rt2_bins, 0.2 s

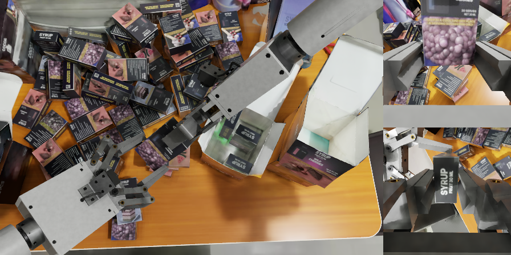R 477 -76 266, -28 62 -73, 64 -44 -63, 25. L 452 -24 211, 56 -63 -54, -80 -57 -17, 54. Camera 353 -82 728, 28 -3 -96, -2 -100 2

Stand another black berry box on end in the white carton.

0 128 128 128 128 128 128 196 128 128 128 128 128 128 90
